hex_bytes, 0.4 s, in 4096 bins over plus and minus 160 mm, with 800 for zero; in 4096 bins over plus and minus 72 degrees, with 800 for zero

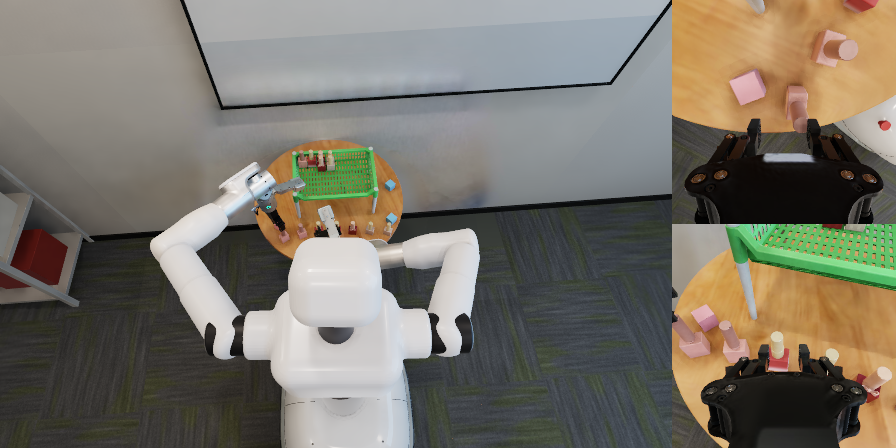R -65 1222 648, -29 58 76, 93 0 36, 28. L -233 1236 674, 7 100 3, 65 -2 -76, 38. Camera 1340, -2 88 48, 100 2 0

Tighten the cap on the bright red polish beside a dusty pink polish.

60D79093D78C8C484C96C7E77D880380A7B084A794
